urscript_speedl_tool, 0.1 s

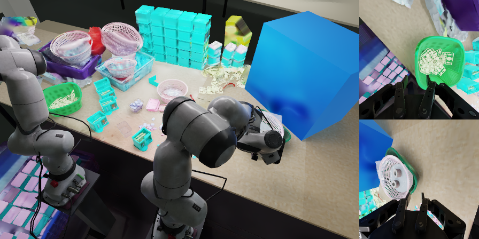R 397 955 624, 14 88 45, -34 47 -81, 37. L -935 944 1014, 19 97 13, 84 -23 49, 57. Camera 1117, 0 76 65, 100 0 0

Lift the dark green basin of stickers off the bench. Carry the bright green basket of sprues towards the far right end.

speedl(in_tool([0.002, 0.001, 0.023, 0.00, 0.02, 0.02]), a=5) # right
rq_move(150) # right
speedl(in_tool([-0.003, 0.002, 0.024, -0.02, -0.02, 0.00]), a=5) # left
rq_move(89) # left
